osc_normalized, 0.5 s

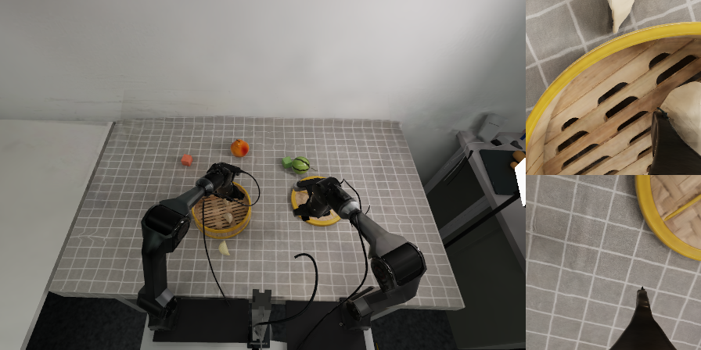R 277 -168 134, 12 2 -99, 24 -97 1, 42. L 395 129 53, 21 0 -98, -33 -94 -7, 22. Camera -163 18 1023, 56 -2 -83, 0 -100 3

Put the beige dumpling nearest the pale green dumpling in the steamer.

[0.000, 0.000, 0.000, 0.000, 0.000, 0.000, 0.13, -0.002, -0.004, -0.017, -0.005, 0.005, 0.002, 0.09]
